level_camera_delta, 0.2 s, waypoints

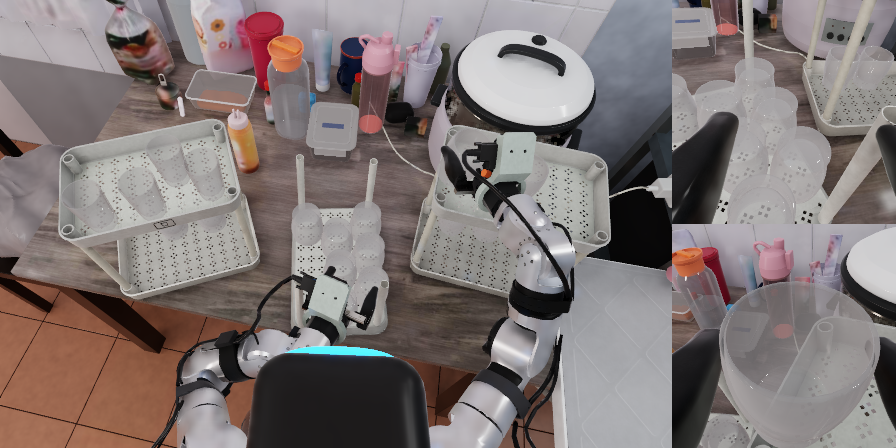R 225 531 449, -19 22 96, 98 13 16, 69. L 39 673 284, 43 31 85, 90 -7 -44, 69. Camera 907, 2 86 51, 100 -2 0

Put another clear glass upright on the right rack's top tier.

R518509500495506491486 L489526497499487503501
